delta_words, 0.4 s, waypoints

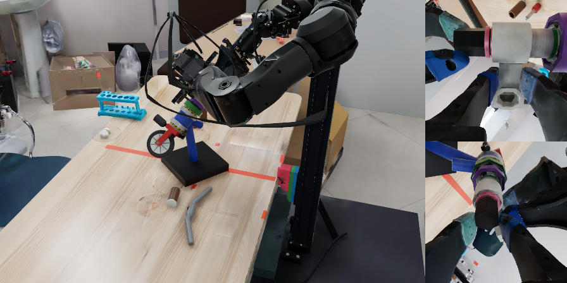R 12 518 1095, -65 64 -41, -40 -74 -54, 21. L -37 526 1083, 10 61 79, -65 64 -42, 20. Camera 776, 0 55 84, 100 0 0

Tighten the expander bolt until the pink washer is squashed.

R down 1 near 1 tipnear 29 cw 28 tipright 18 close 21 L right 0 tipaway 0 close 20
